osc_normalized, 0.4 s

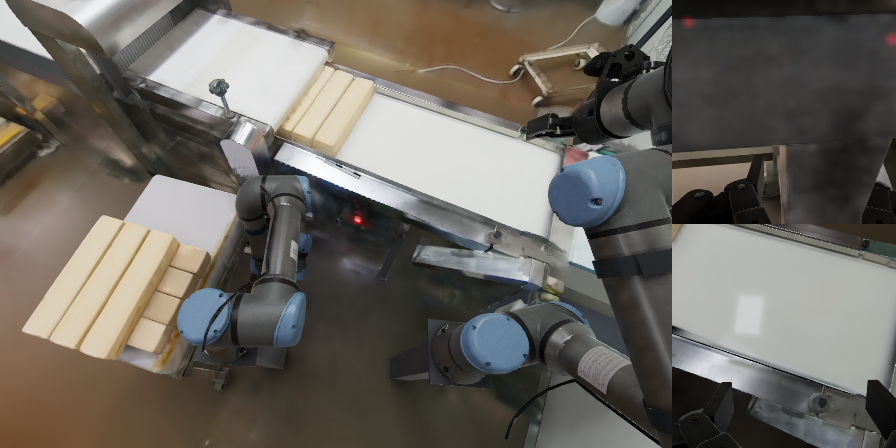R 368 -371 427, 49 0 -87, -1 -100 -1, 88. L 466 444 -363, 27 89 -37, 96 -28 1, 53. Camera -119 29 920, 46 2 -89, 9 -100 2

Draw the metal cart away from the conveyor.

[0.000, 0.000, 0.000, 0.000, 0.000, 0.000, -1.00, -0.030, 0.098, 0.001, 0.005, 0.004, 0.021, -0.19]
